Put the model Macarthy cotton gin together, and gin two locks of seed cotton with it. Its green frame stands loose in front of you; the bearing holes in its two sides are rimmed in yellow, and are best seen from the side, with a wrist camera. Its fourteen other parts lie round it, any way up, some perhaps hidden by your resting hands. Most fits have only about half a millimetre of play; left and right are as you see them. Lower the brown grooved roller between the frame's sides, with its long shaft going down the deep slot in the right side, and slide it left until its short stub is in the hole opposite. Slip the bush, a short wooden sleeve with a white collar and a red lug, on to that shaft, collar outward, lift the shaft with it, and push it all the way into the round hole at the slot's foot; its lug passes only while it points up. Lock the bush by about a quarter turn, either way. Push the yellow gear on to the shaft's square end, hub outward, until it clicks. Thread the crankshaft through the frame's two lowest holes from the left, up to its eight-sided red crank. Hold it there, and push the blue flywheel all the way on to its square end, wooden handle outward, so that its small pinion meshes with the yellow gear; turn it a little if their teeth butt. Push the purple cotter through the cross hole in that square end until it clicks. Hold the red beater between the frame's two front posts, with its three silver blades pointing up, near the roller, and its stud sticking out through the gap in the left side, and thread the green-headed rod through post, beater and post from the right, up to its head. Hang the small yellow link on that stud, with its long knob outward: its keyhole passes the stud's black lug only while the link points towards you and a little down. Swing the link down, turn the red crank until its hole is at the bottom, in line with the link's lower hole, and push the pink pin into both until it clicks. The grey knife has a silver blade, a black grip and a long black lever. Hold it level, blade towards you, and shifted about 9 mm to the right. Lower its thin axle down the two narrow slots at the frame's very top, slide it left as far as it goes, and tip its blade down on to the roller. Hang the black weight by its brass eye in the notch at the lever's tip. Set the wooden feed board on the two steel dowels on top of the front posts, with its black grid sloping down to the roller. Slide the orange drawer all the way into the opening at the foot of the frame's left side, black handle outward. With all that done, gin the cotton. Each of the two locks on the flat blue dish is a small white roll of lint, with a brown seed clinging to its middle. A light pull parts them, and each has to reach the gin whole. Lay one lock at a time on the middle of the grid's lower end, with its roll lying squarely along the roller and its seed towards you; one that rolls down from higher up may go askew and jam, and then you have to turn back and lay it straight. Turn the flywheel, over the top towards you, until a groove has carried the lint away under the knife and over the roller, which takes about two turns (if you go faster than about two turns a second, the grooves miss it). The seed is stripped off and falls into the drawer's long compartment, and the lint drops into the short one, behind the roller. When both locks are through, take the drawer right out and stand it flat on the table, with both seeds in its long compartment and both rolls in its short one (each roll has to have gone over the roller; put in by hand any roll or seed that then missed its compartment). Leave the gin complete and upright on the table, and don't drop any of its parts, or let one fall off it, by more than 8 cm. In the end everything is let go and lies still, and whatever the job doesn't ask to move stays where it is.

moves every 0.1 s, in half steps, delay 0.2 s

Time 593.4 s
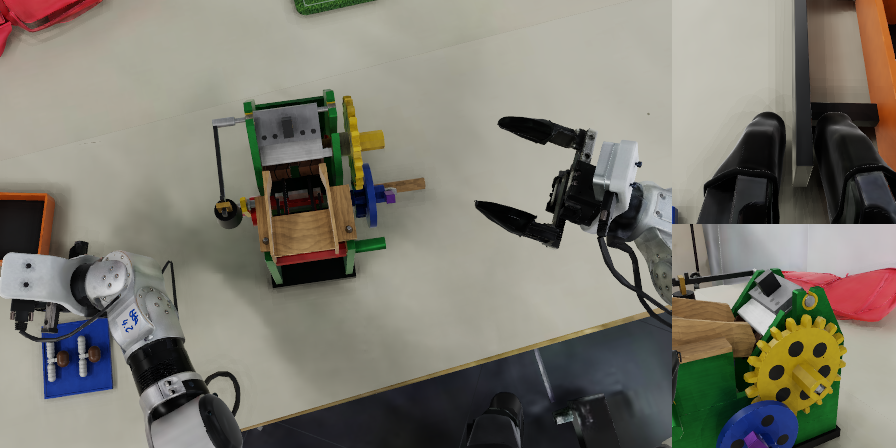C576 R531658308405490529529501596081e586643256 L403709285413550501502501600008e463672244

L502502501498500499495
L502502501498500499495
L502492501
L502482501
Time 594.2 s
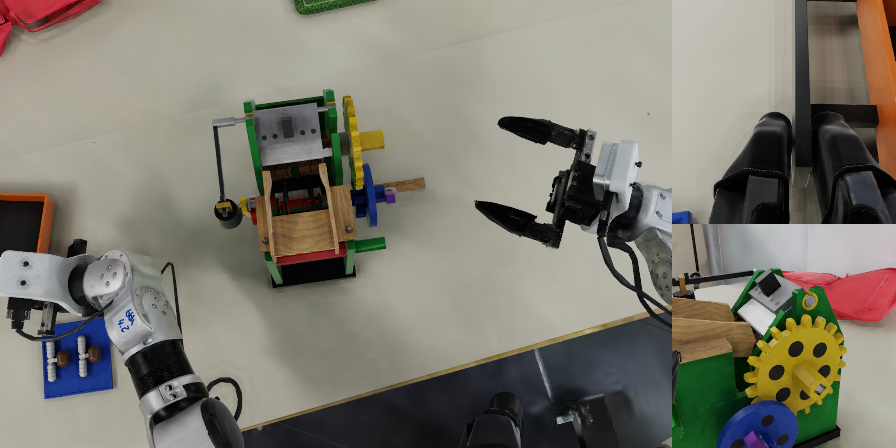C576 R531658308405490529529501596081e586643256 L403704284413550500502503600005e463674243

L499492502
L499496502
L499494502
L499494502
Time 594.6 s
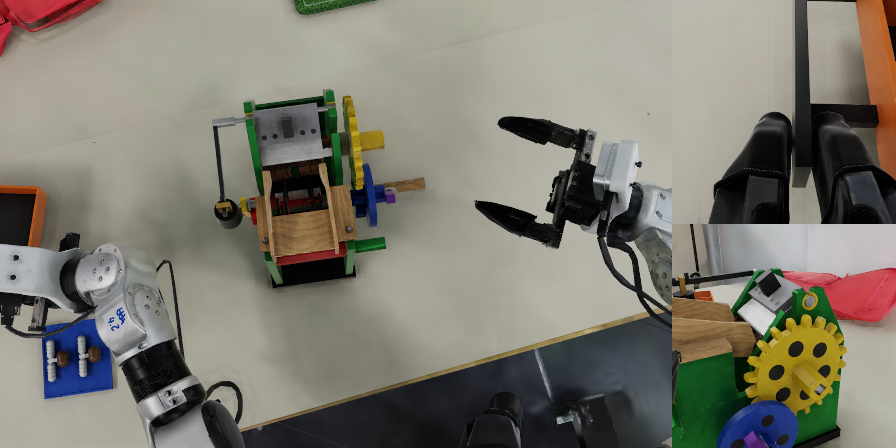C576 R531658308405490529529501596081e586643256 L403701285413550501502503600005e463674243

L499496502
hold
hold
L507482525504506501495
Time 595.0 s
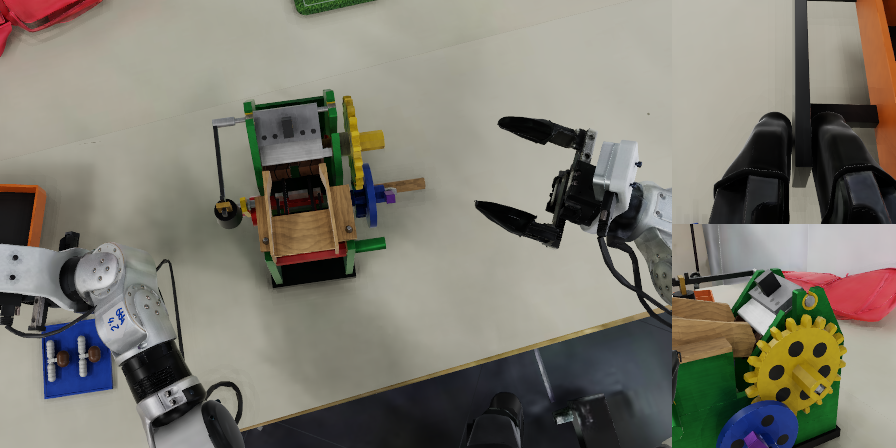C576 R531658308405490529529501596081e586643256 L403701285413550501502502600005e463674243

L517466549505512504495
L539466561505524512495
L555476562503534518495
L538480540504526516495
